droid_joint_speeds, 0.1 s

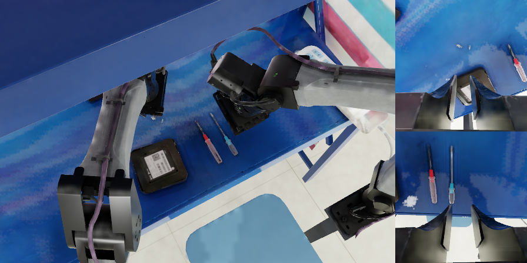R joints 37 97 71 -45 12 31, 291 -112 87, 39 3 -92, 6 -100 -1, 33. L joints -32 128 117 -59 1 4, 411 56 94, 28 -20 -94, -59 -81 -1, 23. Camera 14 144 841, 37 -20 -91, -47 -88 0

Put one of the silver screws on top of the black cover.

[-0.44, -0.33, -0.08, -0.14, -0.34, -0.84, 0.61, -0.05, 0.57, 0.78, -0.28, -0.01, 0.00, 0.73]
